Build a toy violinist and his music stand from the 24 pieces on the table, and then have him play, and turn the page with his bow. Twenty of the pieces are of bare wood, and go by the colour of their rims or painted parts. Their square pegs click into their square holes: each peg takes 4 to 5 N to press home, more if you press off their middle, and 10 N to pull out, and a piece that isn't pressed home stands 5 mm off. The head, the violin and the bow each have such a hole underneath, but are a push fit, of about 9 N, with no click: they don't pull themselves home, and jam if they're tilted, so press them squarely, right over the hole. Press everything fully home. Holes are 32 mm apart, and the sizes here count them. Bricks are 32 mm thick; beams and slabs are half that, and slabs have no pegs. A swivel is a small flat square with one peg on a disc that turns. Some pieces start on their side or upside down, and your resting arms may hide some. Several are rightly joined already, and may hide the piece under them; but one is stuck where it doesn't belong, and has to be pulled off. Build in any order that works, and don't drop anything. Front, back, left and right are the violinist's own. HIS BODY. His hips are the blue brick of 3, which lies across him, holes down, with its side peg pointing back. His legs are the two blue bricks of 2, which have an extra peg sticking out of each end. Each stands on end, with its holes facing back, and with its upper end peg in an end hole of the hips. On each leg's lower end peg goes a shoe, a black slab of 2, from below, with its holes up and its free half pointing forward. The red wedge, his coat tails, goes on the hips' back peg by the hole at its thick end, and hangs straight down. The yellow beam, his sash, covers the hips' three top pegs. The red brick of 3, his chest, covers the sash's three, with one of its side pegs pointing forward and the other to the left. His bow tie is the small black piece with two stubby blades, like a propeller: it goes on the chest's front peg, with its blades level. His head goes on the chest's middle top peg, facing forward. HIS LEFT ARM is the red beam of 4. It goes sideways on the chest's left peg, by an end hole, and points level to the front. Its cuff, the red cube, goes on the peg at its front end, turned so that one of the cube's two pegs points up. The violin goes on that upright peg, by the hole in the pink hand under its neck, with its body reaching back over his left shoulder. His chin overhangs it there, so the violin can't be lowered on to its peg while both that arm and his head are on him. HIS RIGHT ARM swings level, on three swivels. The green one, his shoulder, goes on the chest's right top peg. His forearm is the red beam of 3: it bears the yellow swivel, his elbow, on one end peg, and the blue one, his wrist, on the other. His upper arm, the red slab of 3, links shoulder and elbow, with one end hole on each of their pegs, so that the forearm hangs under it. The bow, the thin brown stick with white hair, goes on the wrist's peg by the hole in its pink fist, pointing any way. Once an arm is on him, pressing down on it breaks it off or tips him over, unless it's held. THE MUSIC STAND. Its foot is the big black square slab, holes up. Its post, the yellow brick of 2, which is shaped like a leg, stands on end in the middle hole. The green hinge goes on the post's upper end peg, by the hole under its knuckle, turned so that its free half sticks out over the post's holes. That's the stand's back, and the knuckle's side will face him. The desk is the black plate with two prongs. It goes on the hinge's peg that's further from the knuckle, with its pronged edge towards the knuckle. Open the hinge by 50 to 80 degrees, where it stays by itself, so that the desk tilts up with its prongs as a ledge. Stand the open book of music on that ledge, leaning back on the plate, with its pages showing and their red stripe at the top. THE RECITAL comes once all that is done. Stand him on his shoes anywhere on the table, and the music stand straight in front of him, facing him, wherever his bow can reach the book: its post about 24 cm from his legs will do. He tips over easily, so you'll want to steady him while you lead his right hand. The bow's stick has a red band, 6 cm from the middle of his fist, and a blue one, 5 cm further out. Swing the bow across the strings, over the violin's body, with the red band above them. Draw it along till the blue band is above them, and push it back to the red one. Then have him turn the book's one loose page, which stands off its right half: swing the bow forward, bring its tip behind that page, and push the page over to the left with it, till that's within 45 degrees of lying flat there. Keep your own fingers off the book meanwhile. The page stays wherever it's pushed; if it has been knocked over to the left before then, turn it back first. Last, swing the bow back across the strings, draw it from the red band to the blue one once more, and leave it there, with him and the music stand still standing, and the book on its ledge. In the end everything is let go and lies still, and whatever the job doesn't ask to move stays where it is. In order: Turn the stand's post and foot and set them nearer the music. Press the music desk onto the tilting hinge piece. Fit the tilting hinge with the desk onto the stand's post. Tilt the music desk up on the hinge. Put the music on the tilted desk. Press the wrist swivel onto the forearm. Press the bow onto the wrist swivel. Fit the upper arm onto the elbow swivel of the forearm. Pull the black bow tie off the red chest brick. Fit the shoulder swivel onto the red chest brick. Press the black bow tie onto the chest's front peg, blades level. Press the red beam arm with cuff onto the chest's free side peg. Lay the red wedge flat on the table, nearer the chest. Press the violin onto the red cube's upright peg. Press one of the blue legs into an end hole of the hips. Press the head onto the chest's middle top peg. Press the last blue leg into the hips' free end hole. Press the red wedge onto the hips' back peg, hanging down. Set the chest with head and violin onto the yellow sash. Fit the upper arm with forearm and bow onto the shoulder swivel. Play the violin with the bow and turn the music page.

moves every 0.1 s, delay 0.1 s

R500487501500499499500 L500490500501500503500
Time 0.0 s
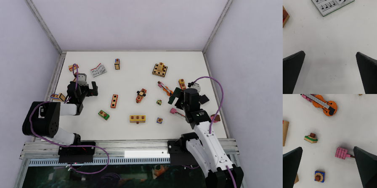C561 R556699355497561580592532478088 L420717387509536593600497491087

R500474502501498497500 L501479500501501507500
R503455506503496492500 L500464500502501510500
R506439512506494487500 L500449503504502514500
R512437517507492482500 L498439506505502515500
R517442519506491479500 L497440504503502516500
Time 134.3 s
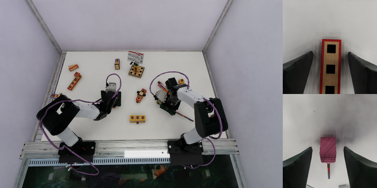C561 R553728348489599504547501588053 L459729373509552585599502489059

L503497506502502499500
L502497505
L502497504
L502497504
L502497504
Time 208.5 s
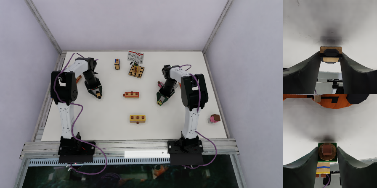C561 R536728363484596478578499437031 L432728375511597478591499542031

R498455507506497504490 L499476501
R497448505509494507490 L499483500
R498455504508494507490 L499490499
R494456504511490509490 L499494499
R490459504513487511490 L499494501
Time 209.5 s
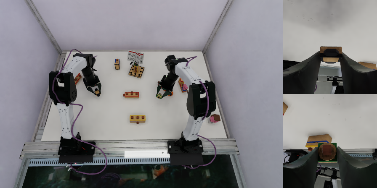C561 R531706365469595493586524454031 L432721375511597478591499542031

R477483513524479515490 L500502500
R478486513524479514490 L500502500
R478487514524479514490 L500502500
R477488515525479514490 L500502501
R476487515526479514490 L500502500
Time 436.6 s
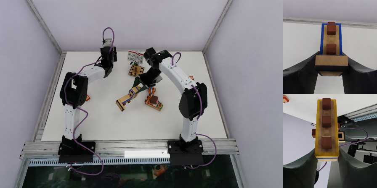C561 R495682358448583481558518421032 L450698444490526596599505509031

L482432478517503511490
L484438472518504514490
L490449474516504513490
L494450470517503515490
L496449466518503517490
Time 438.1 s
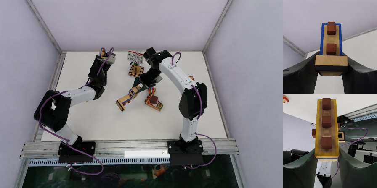C561 R495682358448583481558518421032 L445672410496492600583556507031

R504502499501500498490 L508485451505500517490
R508504498502499496490 L508488451504500517490
R510505498503498495490 L508491452503500517490
R511505494505497493490 L509493452502501518490
R512506491506496491490 L509495452502501518490
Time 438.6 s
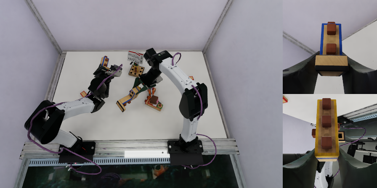C561 R496682357449584481559518421032 L450671393502490599568573506031

R512506488506496490490 L508497455501501517490
R510504485507495489490 L509500455501502518490
R510505483506496488490 L509501455501503518490
R511505483506496488490 L508503458500503517490
R508505481505497488490 L509504458500504518490
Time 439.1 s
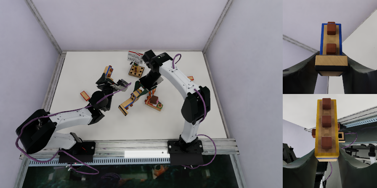C561 R497682352456588484565519426032 L456671376511490599551586503031

R505504481504498488490 L510505458500505519490
R502504483503499489490 L508509462500504518490
R503504490502501491490 L510512462500505520490
R506506497501502492490 L510513462500505521490
R508506502501503493490 L509511466500505519490
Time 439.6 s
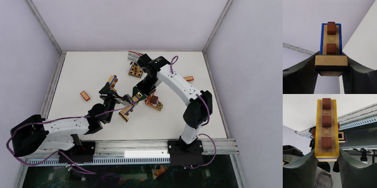C561 R496682344463592486570518431032 L462672361522492597533594500031

R508506503500503494490 L510510464501506519490
R508505503500503494490 L510512464502506520490
R507505503500503495490 L508513469501505519490
R506505502500502495490 L510514467502506520490
R504503502500502497490 L511513466503506521490
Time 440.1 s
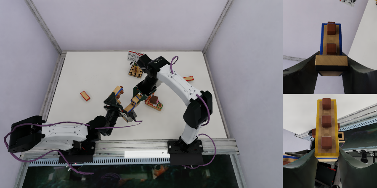C561 R497682345466593487570516430032 L470674348534495594514599500031

R502502502 L509513470503505519490
L510514471504505518490
L509516477504504517490
L509516477503503515490
L509512479503504512490
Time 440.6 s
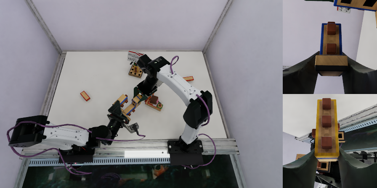C561 R498683345468594487569514429032 L476677337543499590495600504031

L504508485502502508490
L504506489502501505490
L504505492501501503490
L506505492
L506504492500502501490
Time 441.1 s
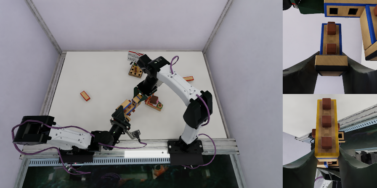C561 R498683345468594487569514429032 L479680332547500588487599507032

L507503492
L508502492500503499490
L508501492
L506499494
L504497495
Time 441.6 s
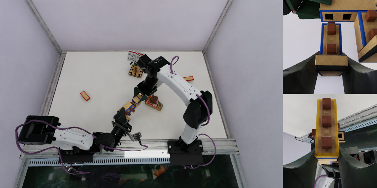C561 R498683345468594487569514429032 L481682331549501587485599507032

L503496496
L502497496
L502497496
L502497496
L502497497
L501497499
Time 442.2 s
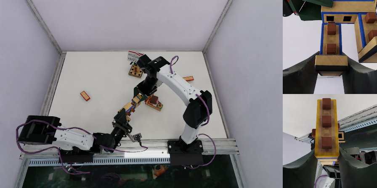C561 R498683345468594487569514429032 L481682330550501587486599508032

L501497500
L501498500
hold
hold
hold
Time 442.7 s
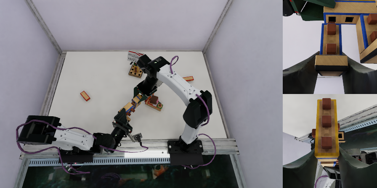C561 R498683345468594487569514429032 L482681330550500587487599507032

hold
L501501503
L502501505
L503501505
L503501505
L504502504
L504502504
L504503503
L503502503
L503503503
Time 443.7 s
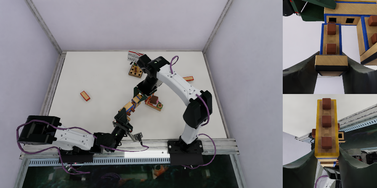C561 R498683345468594487569514429032 L482680330549500587487599507032

L503503503
L502502502
L502501501
hold
hold
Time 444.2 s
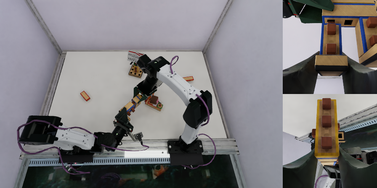C561 R498683345468594487569514429032 L483681331550500587486599508032

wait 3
L499499501
L500499502
L500499502
L501500502
L502500501
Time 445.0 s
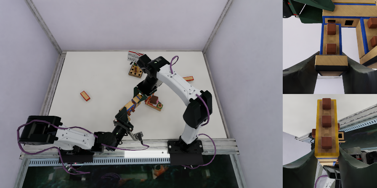C561 R498683345468594487569514429032 L483681331550500587486599507032

L502501501
L503500502
L503501502
L503500502
L502500501
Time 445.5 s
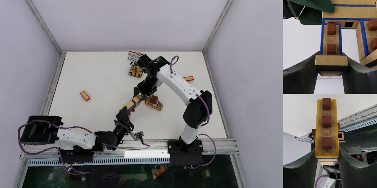C561 R498683345468594487569514429032 L484681332550500587486599507032

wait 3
L501500501
L502500502
L503500503
L504500504
R494496490497498503490 L508499503500502500490
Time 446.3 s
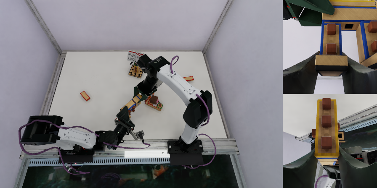C561 R498683345467594487569514429032 L484681333550500587486599507032

R487491480493496507490 L511498501500505500490
R482487471489494510490 L515498499500507499490
R477482462486492512490 L518498498500510499490
R478483463486493512490 L517498497500509499490
R479484465487494511490 L516498496500509500490
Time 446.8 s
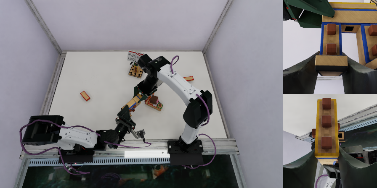C561 R498683345467593487569515429032 L485681334550500587486599507032

R485489476491496508490 L511499497500506500490
R490493484494497505490 L507500498500504500490
R494496490496498503490 L505500498500503500490
R497498494498499501490 L502500498500502500490
R499500498500500500490 L501501499500501500490
R501501501501500499490 L499501499
R503502503502501498490 L498501499500500500490
R505503505503501497490 L497501499500499500490
R506504507504502496490 L496501499
R506504507504502496490 L496501499
R506504506503501496490 L496501499
R506504506503501496490 L496502500
R504503503502501497490 L497501500
R502502501501500498490 L498501500
R502502501 L498501500
R503502501 L498501500
R503502501 L498501500
R502502502 L498501500
R502502502 L498501500
R502502502502500498490 L498501501
R502502502 L498501501
R502502502 L498501500
R502502501
R502502501
R502501501 L498501501
R503501501 L498501501
R503501502 L498501501
R502501501
R502501501
R502501501
R502500500500501499490 L500500499500501500515
R501499499499501500490 L501500498500502500515
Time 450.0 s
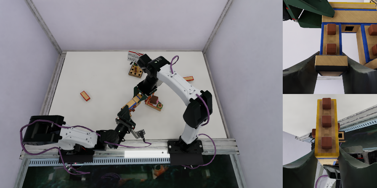C561 R498683345467594488569515429032 L485681334549500587486599507032

L501500498500502500514
R497497497498501503490 L503500498
R496496496497500504490 L504500498
R496496496497500504490 L504500498
R496496495497500504490 L501500494
R496496496497500503490 L498500490
R496496496498500503490 L495500485
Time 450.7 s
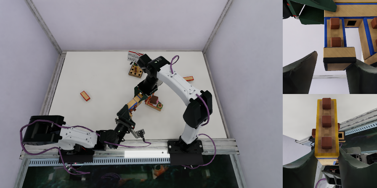C561 R499684346470595490569514429032 L484681334549500587487599507045

R496496496498500503490 L492500482
R497497497498500503490 L490501482500500502505
R498498498 L488501481500499502505
R499498499 L486501481
L485503480500499503500
